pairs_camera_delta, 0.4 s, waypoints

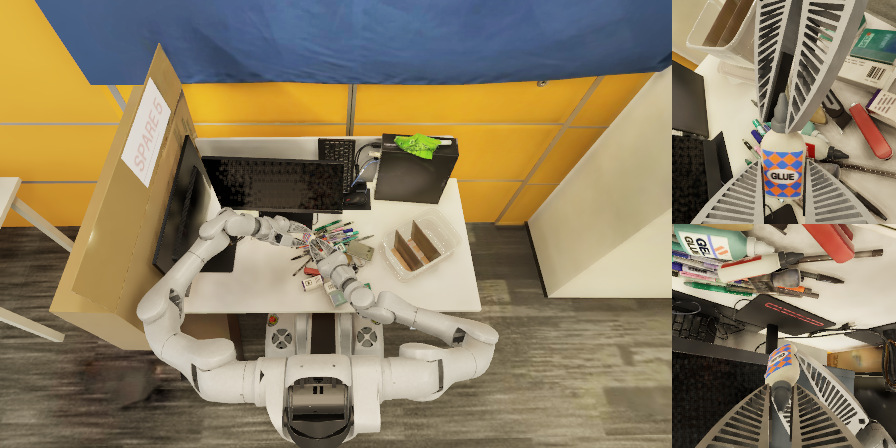R -77 70 1448, -50 -52 69, -83 52 -20, 19. L -112 49 1494, 64 16 75, -39 91 13, 39. Camera 1473, 1 -49 -87

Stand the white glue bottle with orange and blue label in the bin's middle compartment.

R: rotation rx=+0.1 ry=+0.1 rz=-0.1 grip=-11 | L: position x=+0 y=+0 z=+0 rotation rx=+0.0 ry=+0.0 rz=-0.1 grip=-5
